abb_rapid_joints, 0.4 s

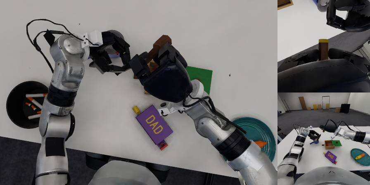R joints -79 -49 89 -2 -30 12 -33, 373 24 252, 67 42 -61, -11 87 48, 16, tips -19 68 118, -19 100 118, -53 46 56. L joints -48 26 -12 30 17 48 -72, 345 83 175, -50 -82 -28, 82 -34 -46, 13, tips 6 74 122, 12 103 120, 51 52 62. Camera 234 20 751, 10 2 -99, 22 -98 0
T_ROB_R: MoveAbsJ [-79.4,-49.0,89.1,-2.1,-30.0,11.5,-33.4], vmax, fine, tool0;
T_ROB_R: g_MoveTo 15.6;
T_ROB_R: Set_thumb [-18.9,68.3,118.1];
T_ROB_R: Set_index [-18.6,99.7,117.8];
T_ROB_R: Set_middle [-52.7,46.4,55.7];
T_ROB_L: MoveAbsJ [-48.0,26.4,-11.8,30.1,17.3,47.9,-71.9], vmax, fine, tool0;
T_ROB_L: g_MoveTo 13.3;
T_ROB_L: Set_thumb [5.7,73.5,121.7];
T_ROB_L: Set_index [11.6,102.9,120.4];
T_ROB_L: Set_middle [50.7,51.9,61.7];

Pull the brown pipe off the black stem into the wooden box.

T_ROB_R: MoveAbsJ [-83.7,-50.1,92.6,4.6,-20.4,-7.4,-22.4], vmax, fine, tool0;
T_ROB_R: g_MoveTo 0.0;
T_ROB_R: Set_index [-18.7,99.9,117.8];
T_ROB_L: MoveAbsJ [-47.4,27.8,-15.2,28.8,20.0,33.0,-67.9], vmax, fine, tool0;
T_ROB_L: g_MoveTo 0.0;
T_ROB_L: Set_index [11.7,103.1,120.4];
